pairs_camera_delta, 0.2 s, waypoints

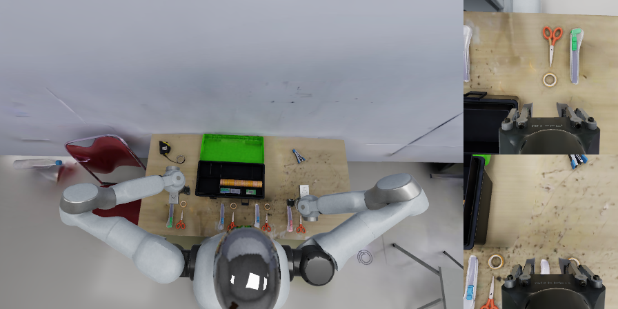R 320 246 1358, 0 11 99, 100 -1 0, 40. L -253 209 1355, -1 35 94, -100 -1 -1, 43. Camera 1465, 0 -35 -94

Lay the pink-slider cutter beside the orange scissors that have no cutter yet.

R: position x=+0 y=-35 z=-4 rotation rx=+1.0 ry=+0.0 rz=-0.1 grip=+1 | L: grip=+2
